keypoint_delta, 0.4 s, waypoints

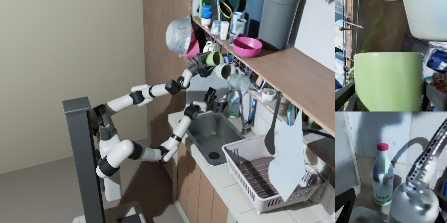R 316 1178 1840, 77 6 64, 64 -2 -77, 89. L 226 827 1685, 85 -42 32, 46 89 -4, 70. Base. Camera 1000, 0 56 83, 100 0 0

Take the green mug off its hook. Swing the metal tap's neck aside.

R504503510505503496497506501 L500500500481464502519536499 B500500500
